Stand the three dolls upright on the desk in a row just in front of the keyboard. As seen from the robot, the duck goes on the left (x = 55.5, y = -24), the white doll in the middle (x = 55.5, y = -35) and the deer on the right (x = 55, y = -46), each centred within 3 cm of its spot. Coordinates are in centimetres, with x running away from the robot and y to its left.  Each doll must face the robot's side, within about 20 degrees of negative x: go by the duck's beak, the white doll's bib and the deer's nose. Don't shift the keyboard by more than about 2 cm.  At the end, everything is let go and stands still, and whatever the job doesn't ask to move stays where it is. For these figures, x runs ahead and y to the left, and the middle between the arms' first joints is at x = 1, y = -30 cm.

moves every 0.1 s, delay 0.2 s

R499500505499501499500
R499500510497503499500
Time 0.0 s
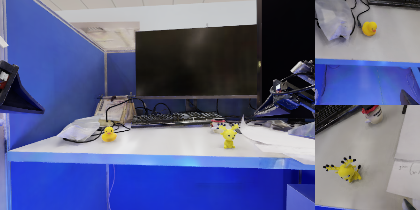C502 R564513327471542586590544509088 L444506312527544586596479481088

R497496524495507497500
R496496534493510495500
R499498529493510495500
R500500528492511495500
R498501532490511495500
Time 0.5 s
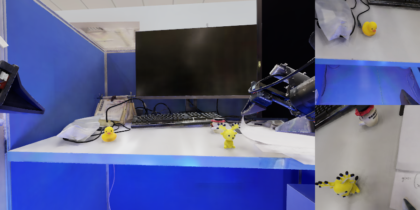C502 R563513338481552584592538497088 L444506312527544586596479481088

R497499532491511495500
R498500531491511494500
R498501532490512494500
R498501530491511494500
R498501530490511494500
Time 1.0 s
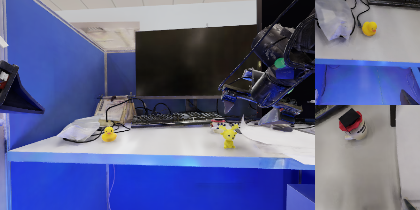C502 R560513354500565576593528477088 L444506312527544586596479481088

R498501531489512494500
R498500528490512494500
R498501527490512494500
R499501528490511494500
R499500526491510494500
